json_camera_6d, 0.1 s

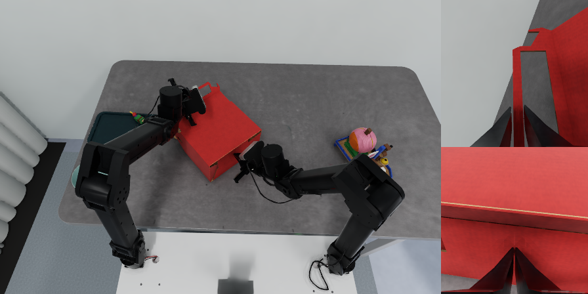R 56 32 928, -65 -28 71, 69 -62 39, 0. L -103 -186 930, 26 -57 78, 35 81 47, 9. Camera 872, -1 -53 -85
{"right": {"position": [0.056, 0.032, 0.928], "rotation": [-0.330, -0.737, -0.590, 0.685, -0.617, 0.388], "gripper": 0.000}, "left": {"position": [-0.103, -0.186, 0.930], "rotation": [0.899, -0.152, -0.410, 0.352, 0.808, 0.472], "gripper": 0.009}}

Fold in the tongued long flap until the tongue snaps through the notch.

{"right": {"position": [0.064, 0.020, 0.917], "rotation": [-0.292, -0.721, -0.628, 0.715, -0.601, 0.357], "gripper": 0.000}, "left": {"position": [-0.096, -0.178, 0.934], "rotation": [0.893, -0.143, -0.427, 0.344, 0.828, 0.443], "gripper": 0.000}}
